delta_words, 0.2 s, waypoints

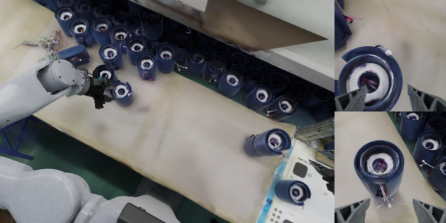R 441 703 41, -38 79 48, 79 0 62, 40. L -206 865 290, 50 86 9, 15 2 -99, 39. Camera 1008, 0 97 25, 100 0 0

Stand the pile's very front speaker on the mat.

R right 0 tipaway 0 open 1 L right 17 down 25 near 7 tipnear 1 cw 1 open 1
